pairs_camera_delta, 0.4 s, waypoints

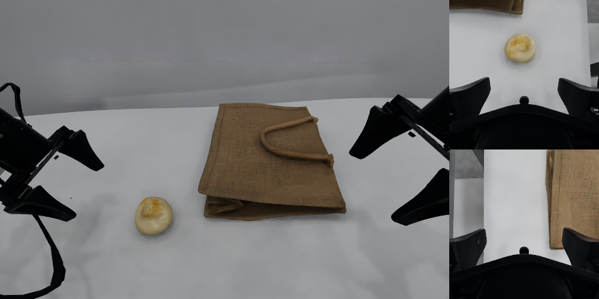R 193 35 278, -42 70 58, 2 -63 78, 99. L -237 61 375, 52 66 55, 3 63 -78, 99. Camera 393, -5 -77 -63

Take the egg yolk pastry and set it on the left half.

done
